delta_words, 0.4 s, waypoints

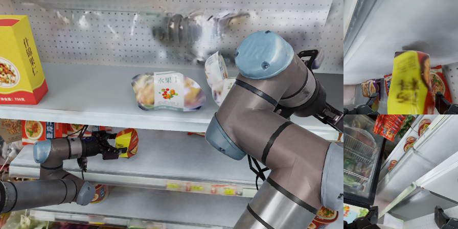R 336 385 514, 67 64 37, -48 0 88, 88. L -198 783 872, 81 31 50, -51 -4 86, 87. Camera 877, 0 59 80, 100 0 0

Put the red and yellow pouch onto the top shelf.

R right 0 L right 12 down 8 away 16 tipaway 0
